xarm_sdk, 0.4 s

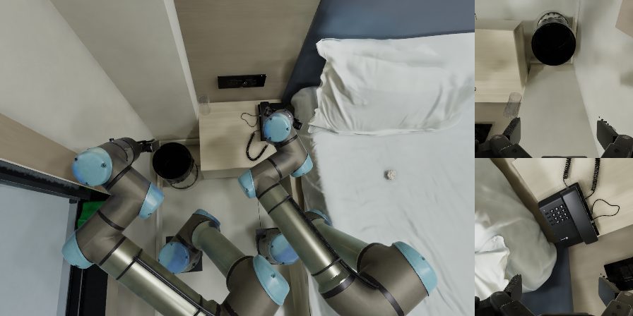R 497 -249 704, 51 -31 -80, 49 87 -2, 88. L 380 273 801, 51 1 -86, -1 100 1, 87. Camera 74 0 1568, 29 -6 -96, -8 -100 3
right.set_servo_cartesian([497.2, -249.5, 704.5, -178.3, 36.9, 151.6])
right.set_gripper_position(850)
left.set_servo_cartesian([379.8, 273.2, 801.3, 179.6, 30.3, -179.7])
left.set_gripper_position(847)

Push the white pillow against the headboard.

right.set_servo_cartesian([523.0, -408.6, 628.8, -179.8, 44.6, 126.5])
